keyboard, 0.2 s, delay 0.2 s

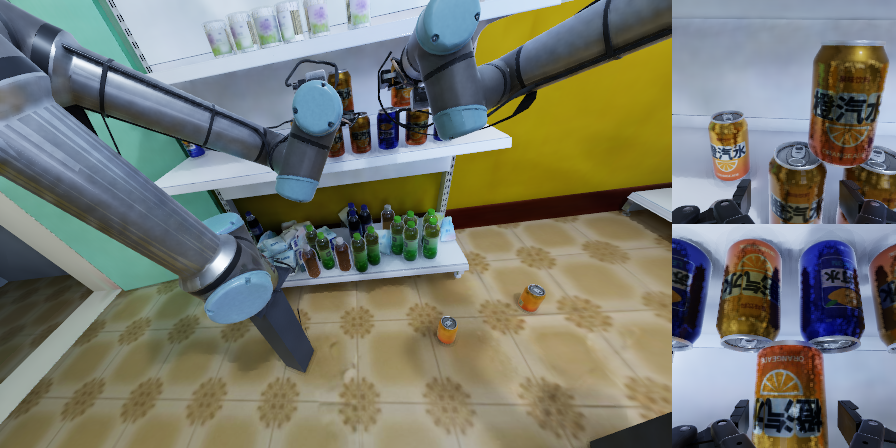R 165 104 701, 2 34 94, -100 0 3, 74. L -52 164 666, -3 32 95, 100 0 4, 74. Camera 997, -11 61 79, 99 17 0

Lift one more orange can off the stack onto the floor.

R> f1 w4 x1 L> x1
